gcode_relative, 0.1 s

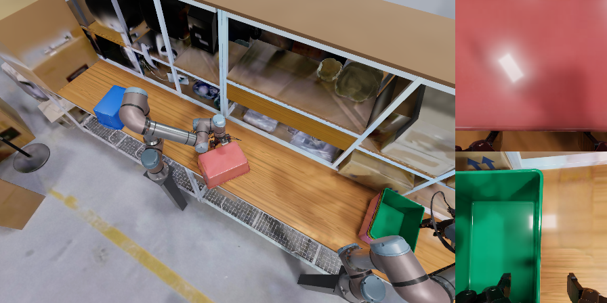R 412 -872 245, 3 8 -100, -5 -100 -8, 68. L 350 388 121, 0 0 -100, -83 56 0, 88. Camera -303 -58 1479, 41 25 -88, 51 -86 0

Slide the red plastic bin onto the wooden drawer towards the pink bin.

T1 G91 G1 X0.0 Y0.0 Z0.0 A0.0 B0.0 C0.0 S69.0
T2 G91 G1 X-1.5 Y-5.0 Z0.0 A0.0 B0.0 C-0.6 S87.6
